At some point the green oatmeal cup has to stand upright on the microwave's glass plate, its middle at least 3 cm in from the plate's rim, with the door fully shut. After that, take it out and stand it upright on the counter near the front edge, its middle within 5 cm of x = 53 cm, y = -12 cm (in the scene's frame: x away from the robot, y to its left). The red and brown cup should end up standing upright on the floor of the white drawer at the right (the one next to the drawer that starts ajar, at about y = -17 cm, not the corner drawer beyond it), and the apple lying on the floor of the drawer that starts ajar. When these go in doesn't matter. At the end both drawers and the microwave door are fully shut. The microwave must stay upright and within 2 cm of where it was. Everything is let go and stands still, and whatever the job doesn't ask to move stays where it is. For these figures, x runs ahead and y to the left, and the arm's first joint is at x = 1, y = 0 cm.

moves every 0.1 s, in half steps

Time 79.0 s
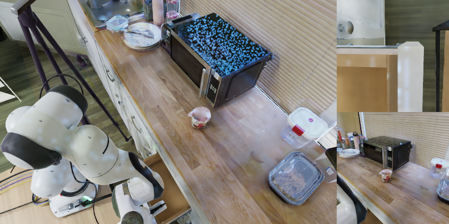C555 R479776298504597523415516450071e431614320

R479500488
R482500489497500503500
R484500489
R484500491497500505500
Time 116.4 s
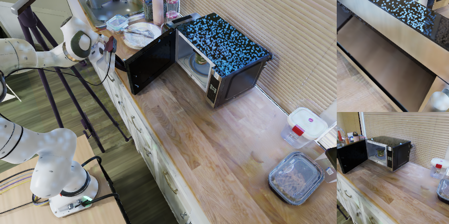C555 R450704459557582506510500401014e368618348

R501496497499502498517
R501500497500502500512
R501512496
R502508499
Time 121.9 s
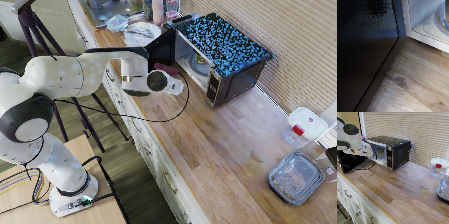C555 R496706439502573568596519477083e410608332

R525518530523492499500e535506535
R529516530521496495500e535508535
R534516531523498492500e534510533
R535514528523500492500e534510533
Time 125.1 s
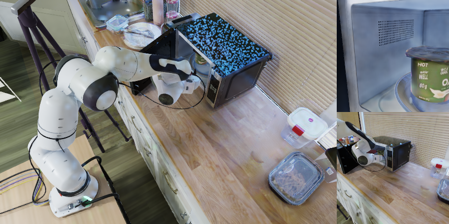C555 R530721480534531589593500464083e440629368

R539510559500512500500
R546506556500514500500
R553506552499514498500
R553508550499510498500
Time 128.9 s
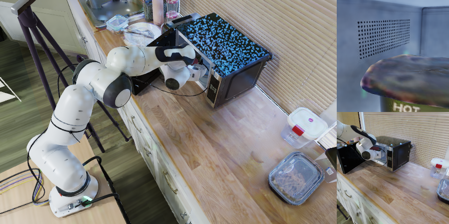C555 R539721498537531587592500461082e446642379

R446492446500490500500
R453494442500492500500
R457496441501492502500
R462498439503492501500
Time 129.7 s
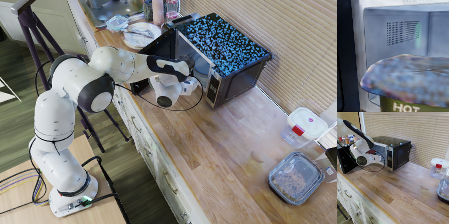C555 R525719473531532590595500468082e438624362

R492500427
R495498430502502499500
R500498430500504500500
R506500430500506500500
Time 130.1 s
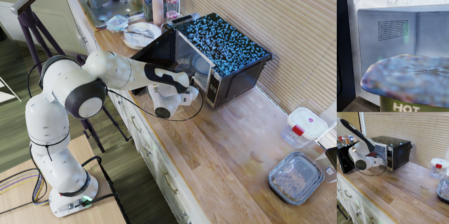C555 R525720458533532589594500465082e435619355

R504500429
R502502430502504499500
R504500429
R504502429502504499500
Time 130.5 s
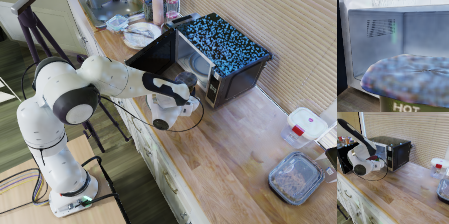C555 R526720443536531588593500462082e432616349

R504504429
R504506429500504500500
R504508431
R502508432
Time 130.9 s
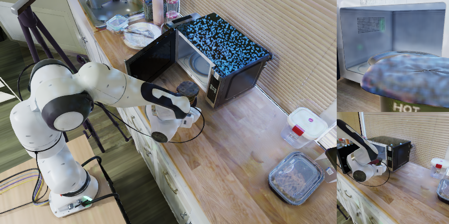C555 R527722429538532587592500460082e430614344

R502510432502502499500
R504510429
R500510432
R502510432500502500500
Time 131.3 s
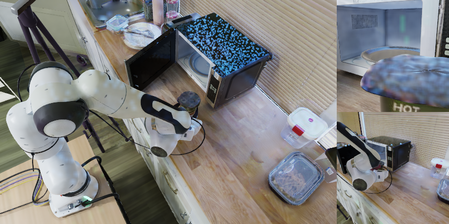C555 R528724414540531586591499458082e430614339

R504510431
R502510432
R503510434501502502500
R504510429
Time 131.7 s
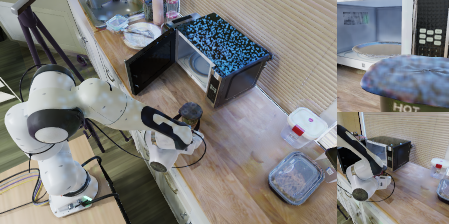C555 R529727399542532585590500456082e430613336

R501510434
R504510431502502499500
R504512429
R503516434
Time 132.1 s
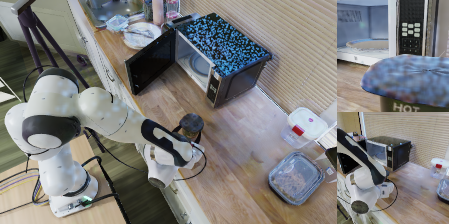C555 R530729385543531585589500455082e431613333

R504512437500500500500
R504508461
R502514474
R501522478
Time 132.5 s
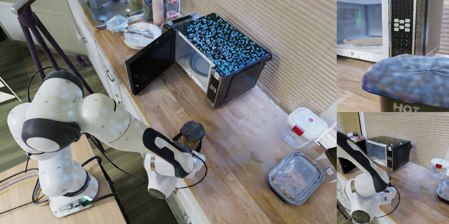C555 R530732376543532584589500454082e433614331

R504524469500502500500
R502514476
R501512491
R501516496
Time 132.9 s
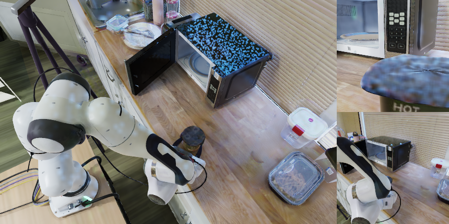C555 R531736372544532584589500453082e436616331

R503520495
R504514494
R503510497
R501512497
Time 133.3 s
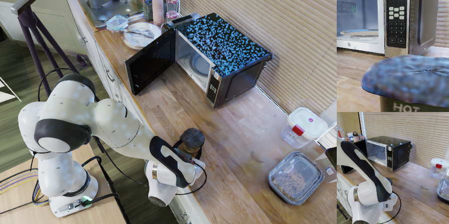C555 R531739372544532584589500454082e439617332

R501512497
R504508499
R504502499
hold
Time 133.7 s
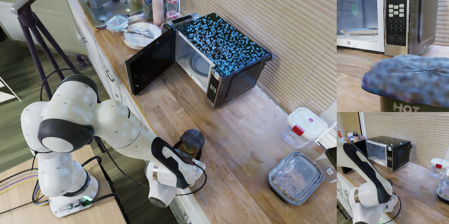C555 R531740372544532584589500454082e441618332

hold
hold
R502500499502500499514
hold
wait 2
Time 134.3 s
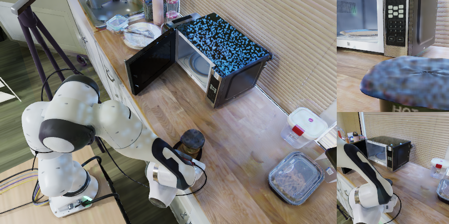C555 R531740372544531584589500454083e441618332

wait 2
R497504499
R497510497
R491510486
R488504477
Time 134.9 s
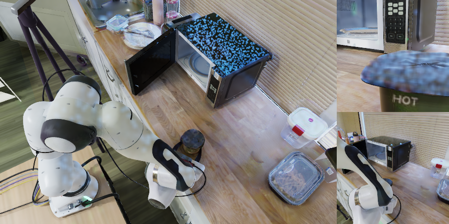C555 R530742370544531584588500453083e442618332

R482494466
R476488462
R469476453499498503500
R468468448497498503500
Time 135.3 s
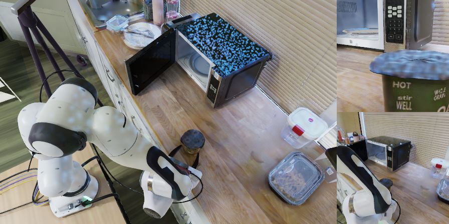C555 R526739361544532584589500454083e436616328

R470440449485498507500
R470424455477496512500
R482410479468492517500
R490416495466490518500
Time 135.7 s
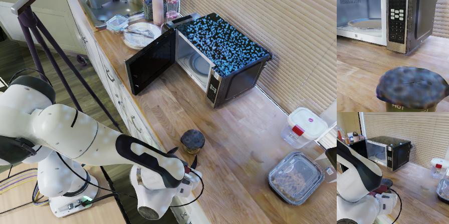C555 R522722353538549578590499457083e413609321

R492422515462490519494
R489418525464492518494
R480416547471494514479
R472426567477494512482
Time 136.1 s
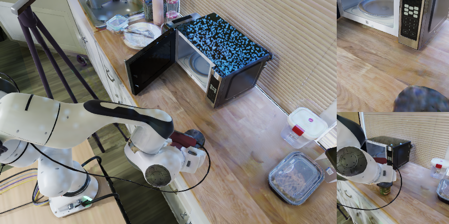C555 R519705362527569567593500463065e395609320

R470438580478496510473
R472436581479498507480
R475438576483498506475
R475444570485498507483
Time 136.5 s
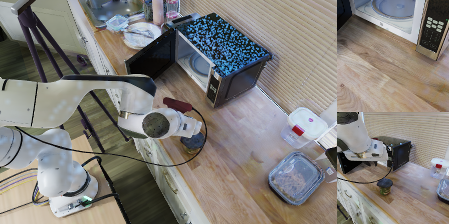C555 R514691379522579558594499465029e386610322

R478456560489498506479
R479466556491500505486
R480472553491500503493
R479474558492498503495
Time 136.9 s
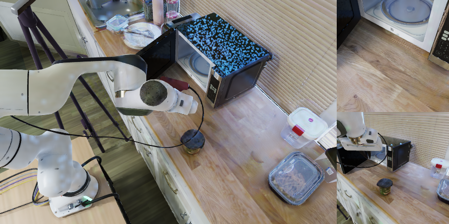C555 R509684392519582553594500466010e384610324

R478476560494498502495
R479480558494498502500
R478484560496500501496
R477488565
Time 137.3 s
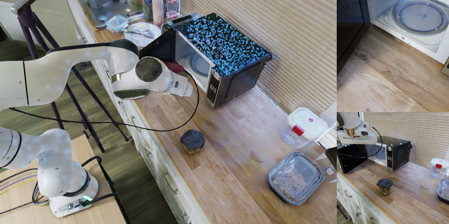C555 R504679405518584551595500467000e383610326

R479494562498498501500
R479494564
R480494566500498500500
R479498564
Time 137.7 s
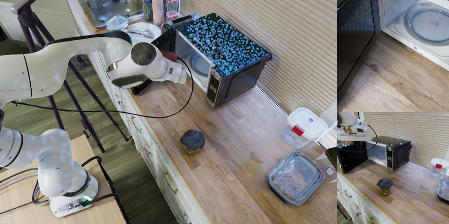C555 R499678419517584552595500469000e384610328

R478498566502500499500
R480496566
R478496566502498499500
R478496566
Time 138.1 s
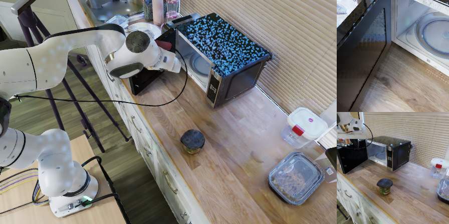C555 R494677433516583553595500470000e387609330

R480496566
R480496566500498500500
R479498564
R479498564502500499500
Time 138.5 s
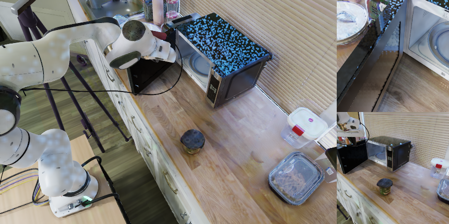C555 R489676447515583554596501472000e391609333

R480496566
R476496565
R477496565
R477498563499500498500
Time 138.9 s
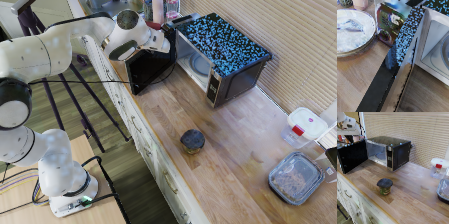C555 R483675461515582555596501472000e395609337

R469500559501504497500
R462500555500508500500
R458500552499508498500
R458498550499510498500
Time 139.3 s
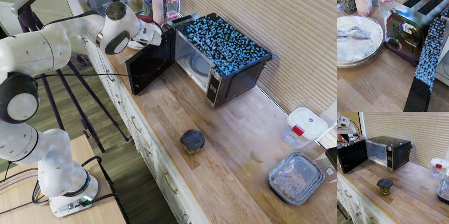C555 R474675472518582554595501467000e397609340

R457502548500512500500
R451502548498512501500
R460516543499510498500
R468530536499510498500
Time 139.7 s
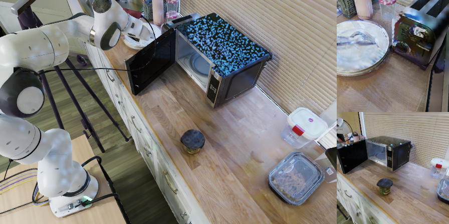C555 R464677482522582553592501460000e398609343

R484528520499506498500
R496526508
R506528498
R503538501
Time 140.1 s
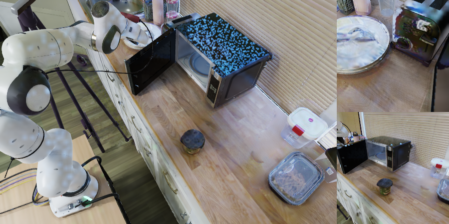C555 R463683483523582552591500459000e401610344

R501530502
R501520502
R500516500
R501516502
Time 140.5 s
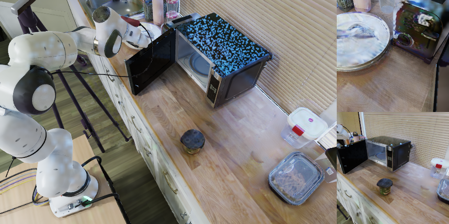C555 R463687483524582552591500459000e403610345

R503516501
R501516502
R500512500
R500508500
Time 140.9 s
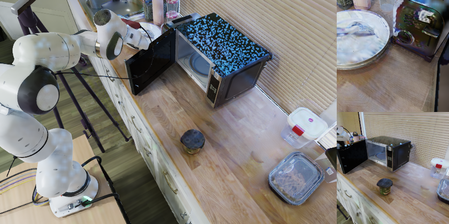C555 R463690484524582552591500459000e405610345

R502506499
R502504499
hold
hold
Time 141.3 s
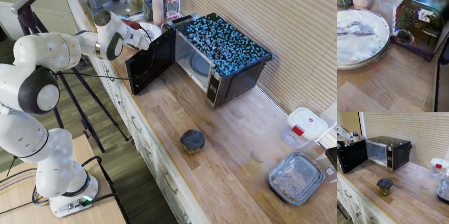C555 R463690484524582552591500459000e405610345

hold
R513502489
R528502476
R535500467
R532498468
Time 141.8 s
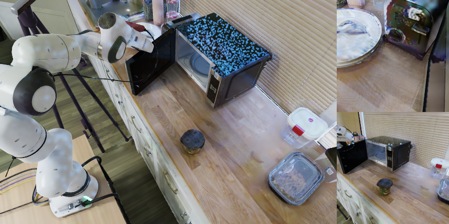C555 R469691479524582552591500458000e403610345

R538498462500506500500
R552500453500512500500
R555502452500512500500
R556502460500510500500
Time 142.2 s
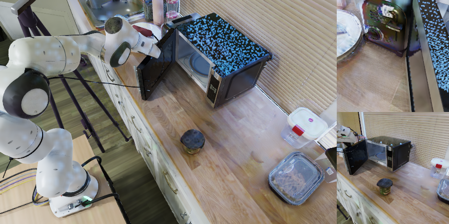C555 R479691470528582550587500452000e401609343

R560500465500510500500
R564500466500512500500
R565500474500510500500
R567500480500510500500
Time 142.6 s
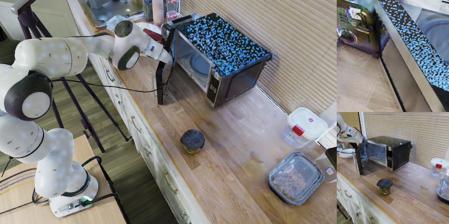C555 R493691464531582548583500445000e405609343

R570500483500512500500
R571500486500512500500
R570500493500510500500
R571498497500510500500
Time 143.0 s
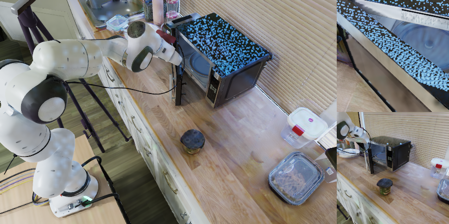C555 R505691461535582546579501439000e413610343

R572500501497512499500
R572500507497512499500
R567500511500512500500
R542500507500506500500
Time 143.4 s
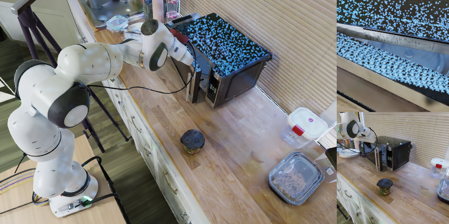C555 R520691462539582542573501432000e427613344

R532498506498504501500
R529498511498506501500
R538500513500506500500
R532504508500504500500
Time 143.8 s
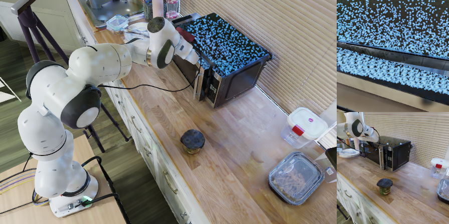C555 R528691464540582541570501429000e433616345

R521500506
R515496508
R515498508
R514502504
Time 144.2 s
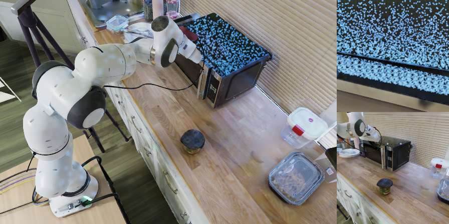C555 R531691465540582540570501429000e436618346

R512502504
R509500508
R511500507
R511500507
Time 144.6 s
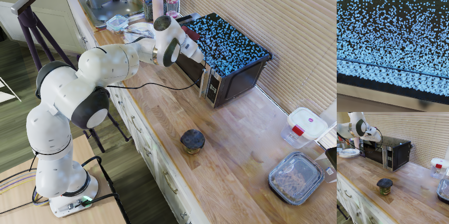C555 R533691466540582540570501429000e438619347

R508500504
R508500504
R508500504
R508500504
R508500504
R508500504
R508500504
R508500504
R508500504
R508500504
R508500504
R508500504
R508500504
R475470483501500497540
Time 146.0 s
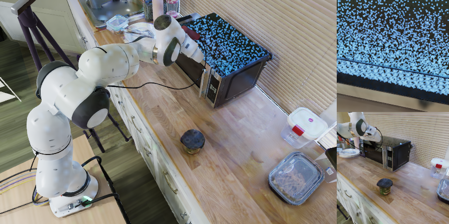C555 R532690466540582540570501429006e435618347

R444440464501500497540
R426428451499500498540
R430442456498500501540
R470478479501500502538
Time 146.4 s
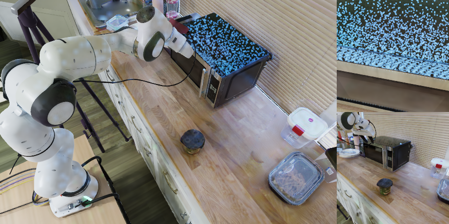C555 R520677458542582540570500428070e419611343

R497498491501500502522
R503508501499498503506
hold
hold
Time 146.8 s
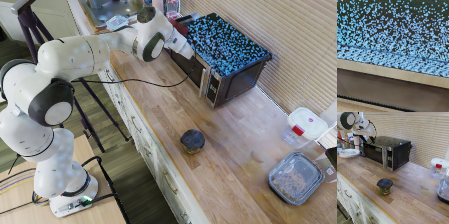C555 R520678458541582540570500429083e418611343

hold
hold
hold
hold
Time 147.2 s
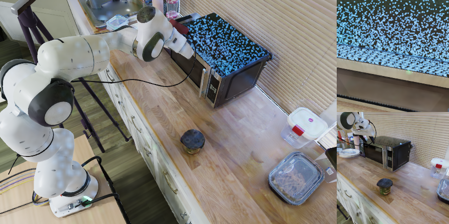C555 R520678458541582540570500429083e418611343

hold
hold
hold
hold
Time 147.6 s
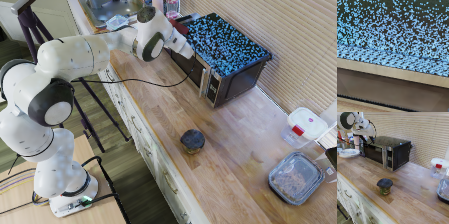C555 R520678458540582540570500429083e418611343

hold
hold
hold
hold
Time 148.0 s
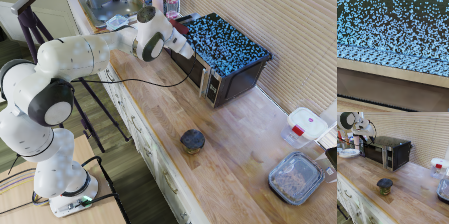C555 R520678458540582540570500429083e418611343

done
